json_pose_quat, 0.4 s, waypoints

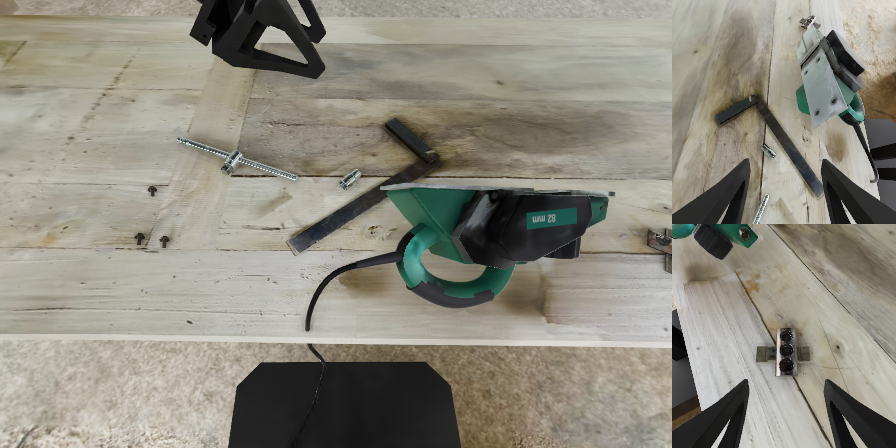R 375 -552 97, 38 68 -62, 87 -49 0, 59. L 500 45 257, 0 -75 -66, -100 -1 0, 55. Base. Camera 217 24 416, 50 0 -87, 0 -100 0
{"right": {"position": [0.375, -0.552, 0.097], "rotation": [0.221, -0.778, -0.453, -0.375], "gripper": 0.059}, "left": {"position": [0.500, 0.045, 0.257], "rotation": [0.290, 0.647, -0.643, 0.290], "gripper": 0.055}, "base": [0.000, 0.000, 0.000]}

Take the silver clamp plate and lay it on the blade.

{"right": {"position": [0.375, -0.553, 0.100], "rotation": [0.219, -0.777, -0.454, -0.378], "gripper": 0.060}, "left": {"gripper": 0.056}}
